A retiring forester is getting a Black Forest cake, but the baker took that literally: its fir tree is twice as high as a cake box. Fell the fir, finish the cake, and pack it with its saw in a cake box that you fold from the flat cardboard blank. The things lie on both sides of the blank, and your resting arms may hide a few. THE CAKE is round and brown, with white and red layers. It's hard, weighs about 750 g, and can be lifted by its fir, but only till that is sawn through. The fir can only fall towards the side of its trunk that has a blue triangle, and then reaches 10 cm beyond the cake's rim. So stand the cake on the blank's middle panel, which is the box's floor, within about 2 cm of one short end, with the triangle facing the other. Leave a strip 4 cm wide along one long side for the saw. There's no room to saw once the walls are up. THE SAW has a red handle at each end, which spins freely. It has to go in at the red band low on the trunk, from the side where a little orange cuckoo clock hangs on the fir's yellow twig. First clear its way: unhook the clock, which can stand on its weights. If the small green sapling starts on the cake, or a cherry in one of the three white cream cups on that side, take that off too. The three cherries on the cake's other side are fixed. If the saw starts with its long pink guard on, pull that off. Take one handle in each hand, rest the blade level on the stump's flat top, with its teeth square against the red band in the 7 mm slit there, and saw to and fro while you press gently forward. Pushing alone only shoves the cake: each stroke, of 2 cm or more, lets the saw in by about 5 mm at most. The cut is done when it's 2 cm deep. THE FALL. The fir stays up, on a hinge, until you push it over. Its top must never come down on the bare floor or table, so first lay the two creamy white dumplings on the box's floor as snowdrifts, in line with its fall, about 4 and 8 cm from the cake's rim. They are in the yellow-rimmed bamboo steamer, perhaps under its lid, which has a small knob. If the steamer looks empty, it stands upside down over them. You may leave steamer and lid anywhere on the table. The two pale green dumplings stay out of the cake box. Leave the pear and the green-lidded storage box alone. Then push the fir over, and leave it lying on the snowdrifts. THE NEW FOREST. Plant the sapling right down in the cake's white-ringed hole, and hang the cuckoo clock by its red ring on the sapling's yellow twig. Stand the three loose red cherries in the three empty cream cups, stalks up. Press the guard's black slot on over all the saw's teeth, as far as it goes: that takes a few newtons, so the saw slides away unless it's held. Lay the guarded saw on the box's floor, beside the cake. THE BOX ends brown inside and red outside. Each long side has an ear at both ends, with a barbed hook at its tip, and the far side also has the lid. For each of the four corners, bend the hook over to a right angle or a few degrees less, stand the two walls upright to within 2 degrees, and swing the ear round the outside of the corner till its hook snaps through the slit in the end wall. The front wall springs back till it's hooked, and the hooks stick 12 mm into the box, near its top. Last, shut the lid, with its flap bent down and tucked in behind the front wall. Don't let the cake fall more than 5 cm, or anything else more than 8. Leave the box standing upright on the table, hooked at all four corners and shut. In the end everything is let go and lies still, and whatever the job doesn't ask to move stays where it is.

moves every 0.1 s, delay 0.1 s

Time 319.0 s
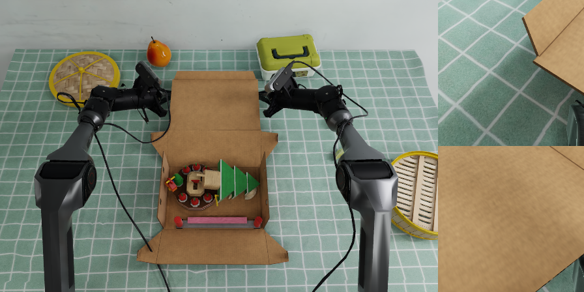C562 R533706404433556549559500581000 L469706405567555550559500420000

R494503502 L506504500
R495502502 L506504500
R495502501 L505503500
R496502501 L505503499
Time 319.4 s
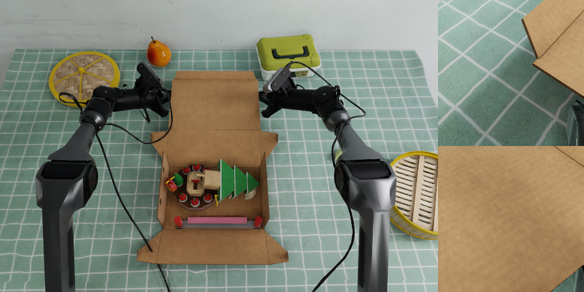C562 R532706404434556549559500580000 L469706405566556550560501420000

R495502501 L505503500
R495502501 L505502499
R496501500 L505502499
R497500500 L504501498
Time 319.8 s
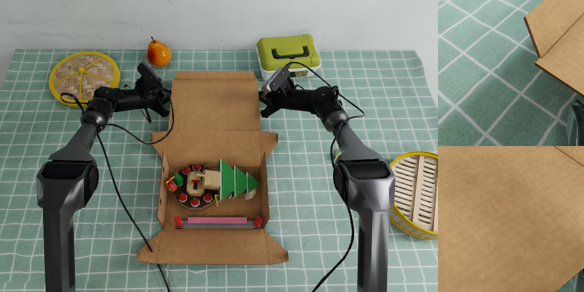C562 R532707404434556550561499580000 L469707406565556551561501421000

R498499499 L503500498
R498499499 L503500498
L503500499
R498499499 L503499499
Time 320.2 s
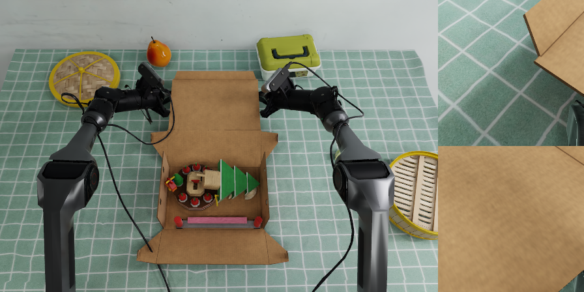C562 R532707404435556550561500579000 L470707406565556551562500421000

L502499499
L502499499
L502499499
L502499499
L502499499
L502499499
L502500499
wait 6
R499492497 L501492497
R500484495 L501483495
R500475490 L500474490
R499467487 L499466488
R499465484 L499463484
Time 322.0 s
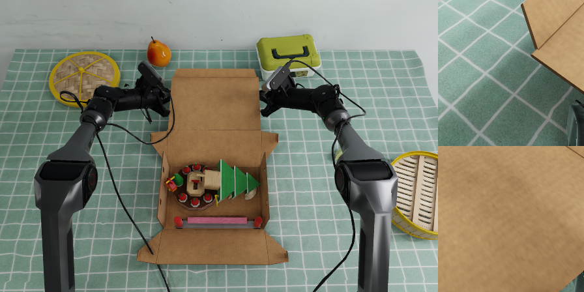C562 R532703403435557551561499579000 L470703404565557551561501421000

R499465481 L500463483
R499466479 L500464481
R499468477 L500465479
R499470475 L500467477
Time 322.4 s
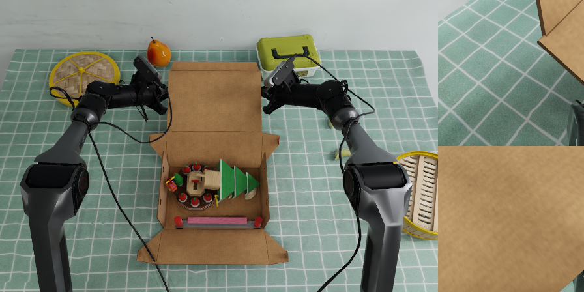C562 R532692397435557551561498579000 L470693398565557551561501421000

R499471474 L500468475
R499473473 L500470474
R499475471 L500471473
R499478470 L500473472
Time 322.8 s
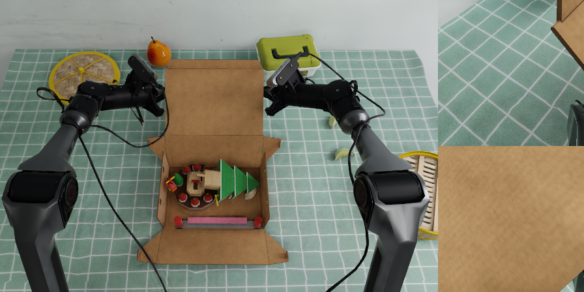C562 R532682390435556551561498579000 L470684390565557551561501421000

R499480469499499501500 L500475471
R498482468 L500477469
R498484469 L500479470
R498490478 L500485479
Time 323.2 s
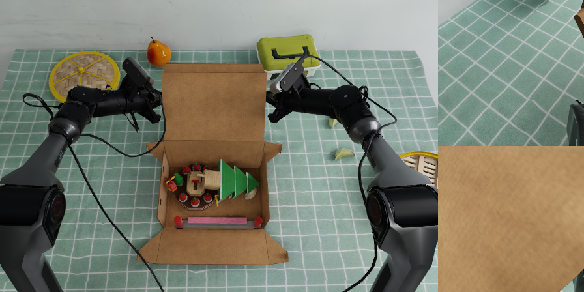C562 R532675380435557551561498579000 L470677380565557550561501421000

R498493480 L500488483
R498494481 L500489484
R498495482 L500489484
R498495484 L501490486
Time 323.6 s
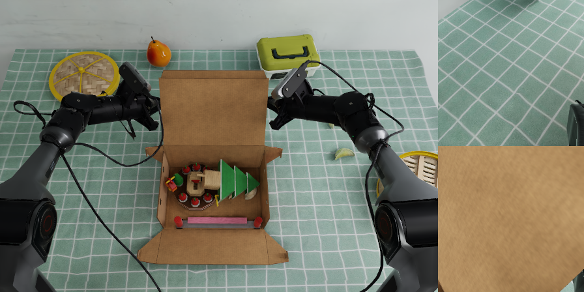C562 R532672373435557551561498579000 L470673374565557550561501421000

R498497489 L501492491
R498498490 L501493492
R498498491 L501493492
R498498490 L501493491
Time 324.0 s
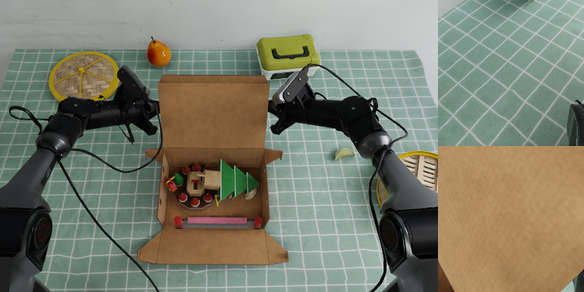C562 R532671370435557551561498579000 L469672370564557551561501421000

R498498489 L501493491
R498498489 L501493491
R498499492 L501494494
R498500495 L501495497
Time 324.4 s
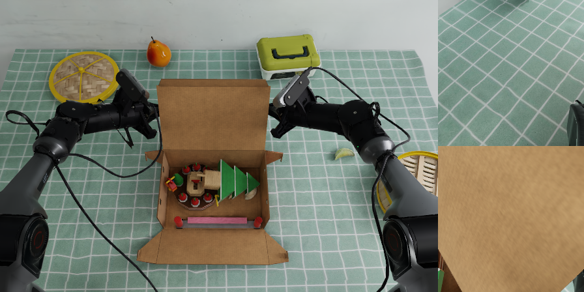C562 R532670367435557551561498579000 L469671368564557551561501421000

R498500497 L501495499
R498500498 L501495499
R498500498 L501495499
R498500498 L501495499
R498501498 L501495499
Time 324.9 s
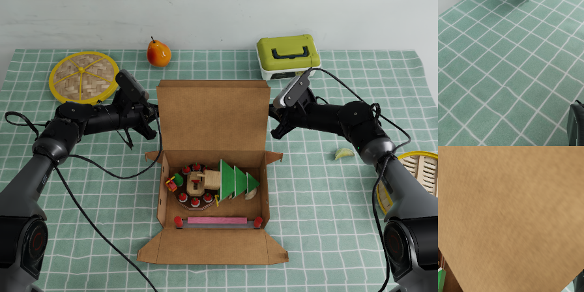C562 R532670367435556551561498579000 L469671367564557551561501421000

R498500498 L501496499
R498500498 L501496500
R499500498 L501496500
R499501498 L501497500
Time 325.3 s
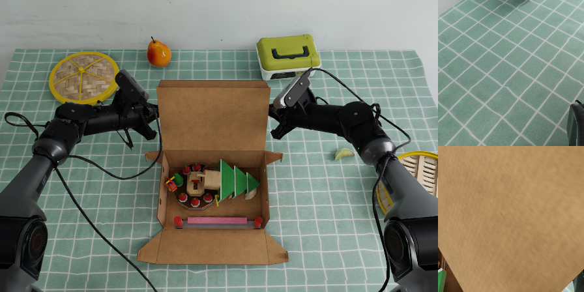C562 R532670367435556551561499579000 L469671367565557551561501421000

R499501498 L500497500
R499501499 L500497500
R499500499 L501497500
L501498500
L500498500
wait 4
R509501502 L491499502
R519501504 L482499505
R526501507499500499500 L474501507500499501500
